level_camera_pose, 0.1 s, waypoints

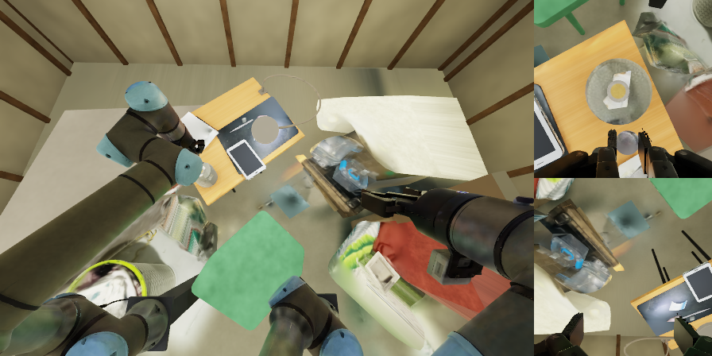R 257 366 92, -1 88 47, -100 0 -2, 88. L -272 644 307, 0 100 0, -99 0 -17, 24. Camera 789, 2 95 32, 100 -2 0
R564592273499588547400500498088 L432661327500600500401500483024

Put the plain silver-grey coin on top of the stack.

L435659321500600501401500483000
